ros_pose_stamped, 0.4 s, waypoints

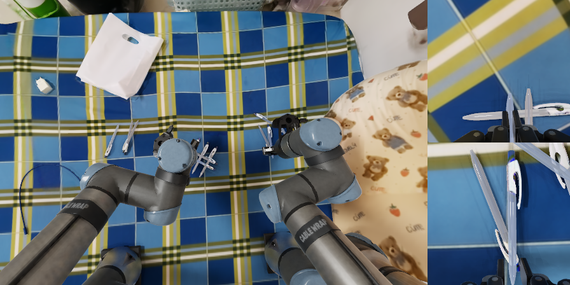R 381 -301 32, -10 0 -100, 0 -100 0, 21. L 387 29 29, 0 0 -100, 85 -53 0, 7. Camera 370 -43 718, 10 -4 -99, -7 -100 3
right_pose: {position: {x: 0.3805, y: -0.3005, z: 0.0323}, orientation: {x: -0.999, y: 0.000, z: 0.048, w: 0.001}}
right_gripper: {position: 0.0208}
left_pose: {position: {x: 0.3873, y: 0.0286, z: 0.0292}, orientation: {x: 0.874, y: 0.485, z: 0.002, w: 0.000}}
left_gripper: {position: 0.0074}

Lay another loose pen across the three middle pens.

right_pose: {position: {x: 0.3806, y: -0.3009, z: 0.0310}, orientation: {x: -0.999, y: 0.000, z: 0.048, w: 0.001}}
right_gripper: {position: 0.0000}
left_pose: {position: {x: 0.3876, y: 0.0300, z: 0.0291}, orientation: {x: 0.873, y: 0.488, z: 0.002, w: 0.000}}
left_gripper: {position: 0.0224}
